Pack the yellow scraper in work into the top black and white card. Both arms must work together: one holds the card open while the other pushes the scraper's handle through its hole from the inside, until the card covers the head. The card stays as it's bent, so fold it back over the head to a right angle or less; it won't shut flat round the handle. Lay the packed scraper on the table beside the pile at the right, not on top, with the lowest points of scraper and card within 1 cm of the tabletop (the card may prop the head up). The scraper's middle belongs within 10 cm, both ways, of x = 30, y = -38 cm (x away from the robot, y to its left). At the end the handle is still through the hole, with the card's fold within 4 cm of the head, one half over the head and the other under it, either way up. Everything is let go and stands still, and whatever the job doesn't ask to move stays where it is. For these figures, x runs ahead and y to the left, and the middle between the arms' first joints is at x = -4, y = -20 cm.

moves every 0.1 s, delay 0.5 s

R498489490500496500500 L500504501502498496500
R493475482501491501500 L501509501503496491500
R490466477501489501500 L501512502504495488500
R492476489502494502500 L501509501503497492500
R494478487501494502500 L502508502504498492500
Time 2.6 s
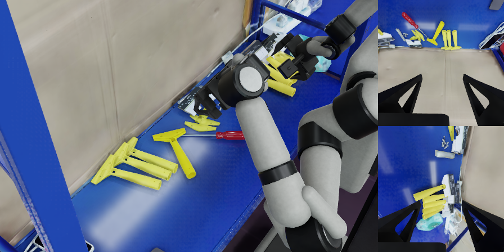C548 R572739524456582537436442550089e652647529 L512685433456582537441504420089e555684348

R495475481501491501500e504474485 L502509502504496490500
R490466476501489501500e506468481 L501512501504495488500
R489473489503492502500 L502507501503497491500e501509501
R490476485502492502500 L502508501504497491500e501510501
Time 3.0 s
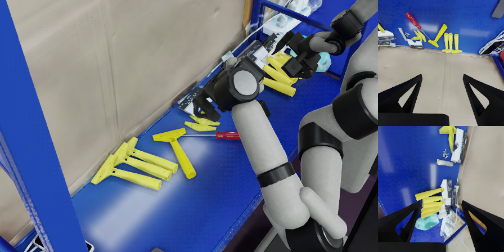C548 R571731517453582532431443544089e654641526 L511688434461584537445511417089e556684348

R494476479500491500500 L501505502505496492500
R490466475501488502500 L501507502505495490500
R491475485503492502500 L502507502503497492500
R493478485502492501500 L503508502504497491500
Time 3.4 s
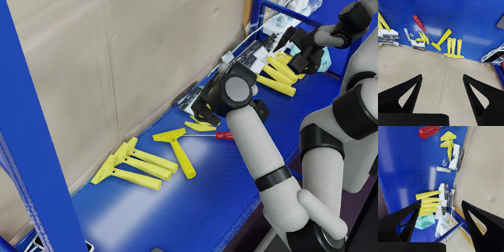C548 R570723511450582528427443537089e657633520 L512691434470587539451521415089e556685348

R493475479501490500500 L502510502505496489500
R490469478502489502500 L501511501505495488500
R487474480503487502500 L502512502506494486500
R486480480502484501500 L502514503507493483500e505512500
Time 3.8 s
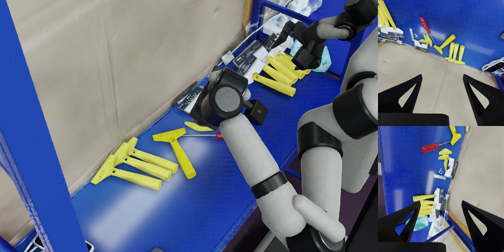C548 R567712503445581521424441527089e660624512 L511694435477588542458530414089e557688348

R483490488503483497500 L501516502507492482500e506514501
R480497498505484495500 L501512503507492484500
R480510503505483492494 L503511504507493484500
R481520503504482491494 L502515504507493483500
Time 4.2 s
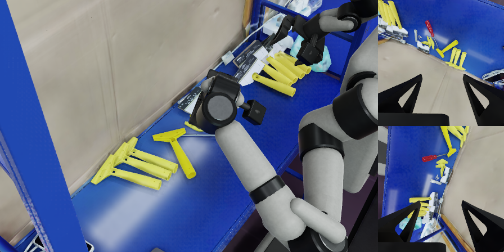C548 R564704495443581513420442517089e662618505 L512698436487588546469540414089e558689348

R480526509505484491493e454496514 L501515502507493484500
R480529509504485492500e453500515 L501513502507493485500e507514502
R484523506503488494500 L501509502505494488500e506515503
R485523507503489494500 L500506502504495490500
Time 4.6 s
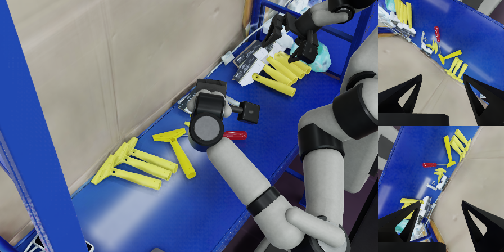C548 R557702492447584503416447494087e657616506 L512704437502585553489553416089e560693348

R482525509503487493500 L501506503505495490500
R483523508503488494500 L502509502505496489500
R484525506503488494493 L501509502505495488500
R482527507503486493493 L500511502506494486500e506513503
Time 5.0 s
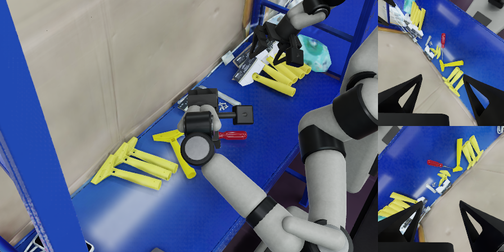C548 R550711497455589499413456477079e643615510 L512710438513579560507559420089e562695348

R483523508503489494500 L501510502505494488500e507515504
R484524506503489494500 L499507501505494490500
R481526507503486494500 L498506502505495490500
R482523507502488495500e473522507 L500509503505495489500
